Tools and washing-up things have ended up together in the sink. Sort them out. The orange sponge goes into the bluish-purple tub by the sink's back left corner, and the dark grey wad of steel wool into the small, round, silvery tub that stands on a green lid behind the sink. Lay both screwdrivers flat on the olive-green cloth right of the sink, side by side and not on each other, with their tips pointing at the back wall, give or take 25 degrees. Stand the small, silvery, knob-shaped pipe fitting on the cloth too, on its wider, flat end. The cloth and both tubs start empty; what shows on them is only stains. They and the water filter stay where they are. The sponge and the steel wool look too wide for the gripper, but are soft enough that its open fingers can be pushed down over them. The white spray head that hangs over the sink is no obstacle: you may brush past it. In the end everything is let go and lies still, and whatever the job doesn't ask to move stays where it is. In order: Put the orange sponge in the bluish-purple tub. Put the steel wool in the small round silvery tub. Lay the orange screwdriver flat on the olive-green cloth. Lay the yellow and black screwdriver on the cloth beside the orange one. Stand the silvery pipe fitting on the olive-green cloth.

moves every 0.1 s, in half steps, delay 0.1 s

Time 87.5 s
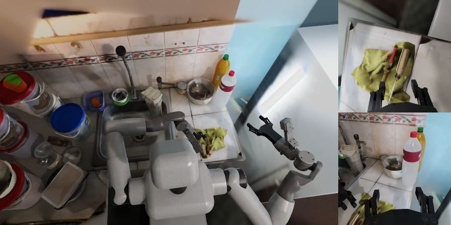C561 R601710356451524584587500550073e604741243 L541772350554583486423542452054e426707339

L404498591456420472500e381544437
L381508594457416477500e385540424
L361520592459416479500e393532413
L349530580462420483500e404524407
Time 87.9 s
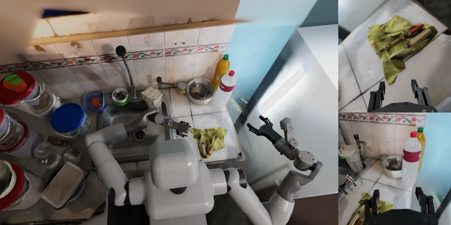C561 R601710356451524584587500550073e604741243 L521771368573568500472531409054e404715326

L343538563467426490500e418516407
L351538544470436495500e433508414
L368536526476448496500e450502425
L398528515482460499500e465498441
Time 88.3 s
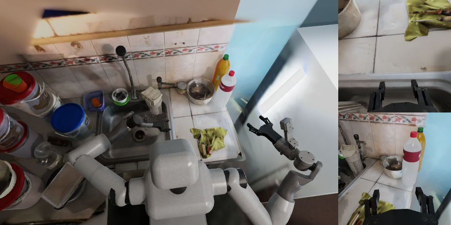C561 R601710356451524584587500550073e604741243 L491777380573565522522509403054e389718310

L438520506488476500500e480498464
L477508502496492499500e492500487
L494504499
hold
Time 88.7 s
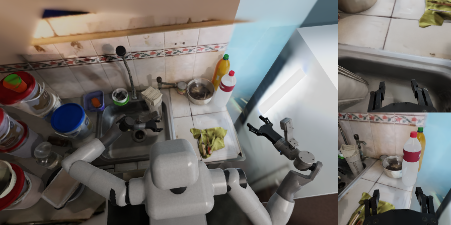C561 R601710356451524584587500550073e604741243 L480780382570566528535502406054e384718303

L496502499
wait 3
L492506509500494498500e499504496
L473520530501478494500e497518483
L436544554500458490500e493532468
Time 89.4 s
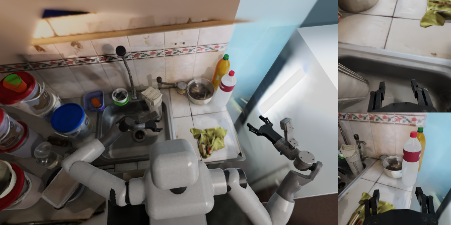C561 R601710356451524584587500550073e604741243 L479781384569565531539502408054e384719301

L394572563498440488500e492542452
L350598560495428491500e492544442
L313618539490422496500e491540436
L291624511489422502500e493530434
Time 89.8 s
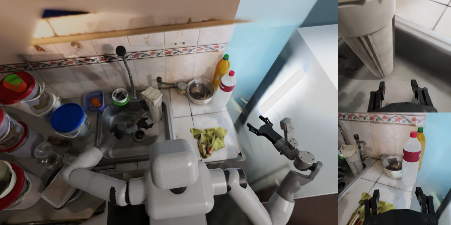C561 R601710356451524584587500550073e604741243 L455795397554560558574498433054e383726292

L296616484490430509500e494520440
L329592467490444511500e496512453
L391558472493466507500e497506471
L454524486497486504500e500504488
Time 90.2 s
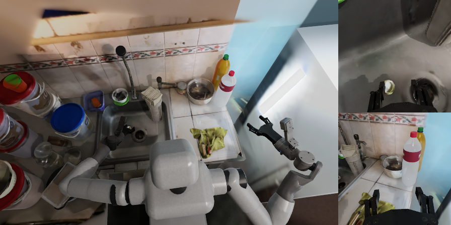C561 R601710356451524584587500550073e604741243 L419814395521566572596499472054e381730282

L488506496
hold
hold
hold
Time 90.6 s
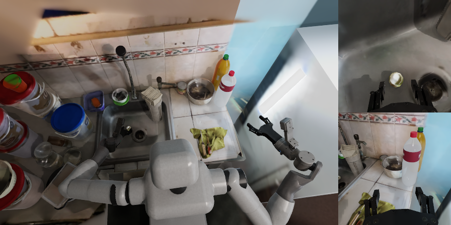C561 R601710356451524584587500550073e604741243 L415816394518567572597500476054e381731281

hold
L501510508
L500520514
L499524518
L498520514
L502520512
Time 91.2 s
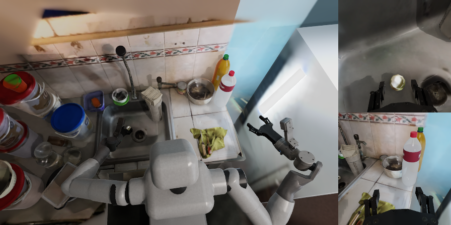C561 R601710356451524584587500550073e604741243 L415820396518567572597500476054e383733283

L504524513
L503518507
L501516506
L503518509
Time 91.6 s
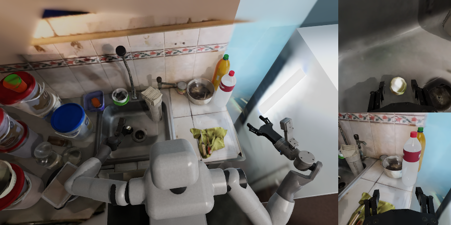C561 R601710356451524584587500550073e604741243 L415823398518567573597500476054e385736285

L505518509
L503512505
L499506504
L502504502498500500492
